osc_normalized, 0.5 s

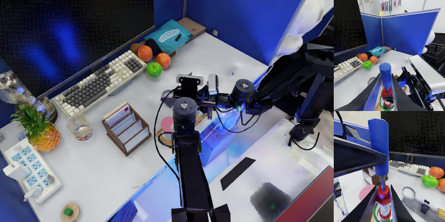R 332 19 172, 69 72 3, 72 -69 0, 24. L 332 21 239, 66 -74 -12, -74 -67 1, 22. Camera 18 368 766, 44 -35 -83, -62 -78 0

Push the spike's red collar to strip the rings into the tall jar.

[0.004, -0.004, -0.036, -0.002, -0.013, -0.012, 0.50, 0.001, -0.003, 0.007, -0.001, -0.003, -0.001, 1.00]
